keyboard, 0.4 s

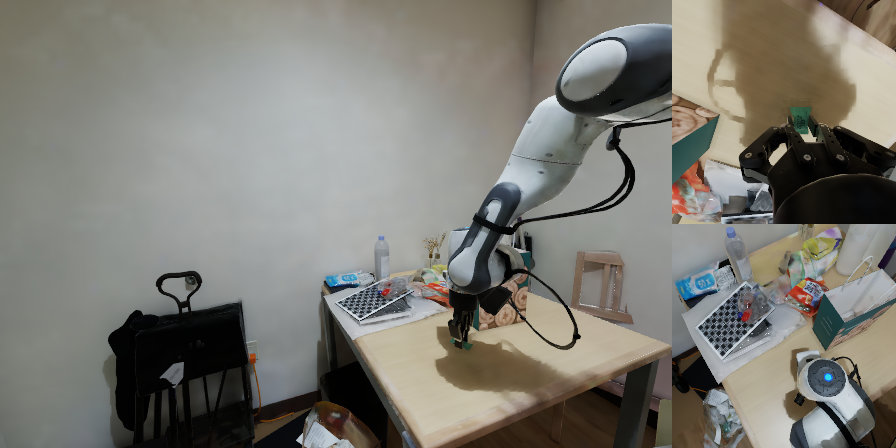R 358 468 644, 1 100 2, -75 2 -66, 33. Camera 520, -1 15 99, 100 4 0

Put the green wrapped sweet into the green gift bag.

> d12 r89 w34 e8 x33
